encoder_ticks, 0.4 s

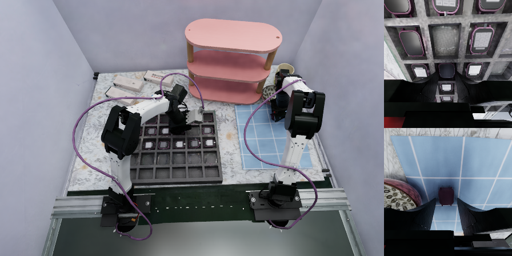R joints -10 125 94 -56 19 79, 406 -398 25, -1 -34 -94, -100 0 1, 56. L joints -31 115 84 -50 17 59, 331 86 40, -2 -33 -94, -100 2 1, 41. Camera -197 9 938, 51 1 -86, -2 -100 -3
1939,3468,3113,1407,2266,2951,56,1700,3361,3006,1485,2241,2719,41

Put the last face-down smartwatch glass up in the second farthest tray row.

1939,3468,3113,1406,2266,2951,29,1700,3361,3007,1482,2241,2719,56
